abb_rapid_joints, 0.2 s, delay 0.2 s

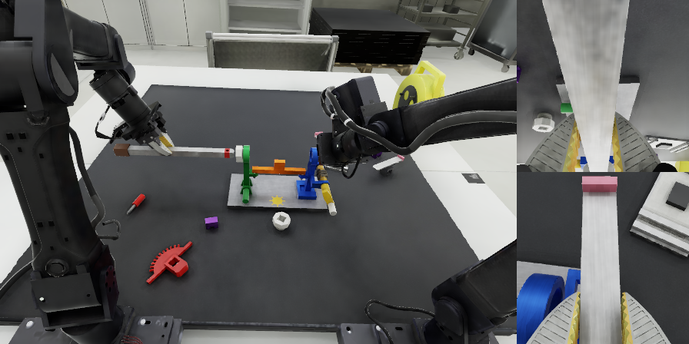R joints 27 84 45 -8 12 13, 363 -128 141, 70 10 -71, 14 -99 1, 20. L joints 13 113 88 -71 30 -79, 359 247 138, 1 -50 -86, 100 1 1, 16. Camera -155 38 522, 76 -1 -65, 2 -100 4
T_ROB_R: MoveAbsJ [27.2,83.8,44.5,-7.7,12.4,13.1], vmax, fine, tool0;
T_ROB_R: g_MoveTo 19.5;
T_ROB_L: MoveAbsJ [12.7,112.6,88.5,-71.0,29.6,-79.2], vmax, fine, tool0;
T_ROB_L: g_MoveTo 15.8;

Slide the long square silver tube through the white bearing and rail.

T_ROB_R: g_MoveTo 0.0;
T_ROB_L: MoveAbsJ [11.1,112.3,87.9,-70.3,29.6,-80.7], vmax, fine, tool0;
T_ROB_L: g_MoveTo 0.0;
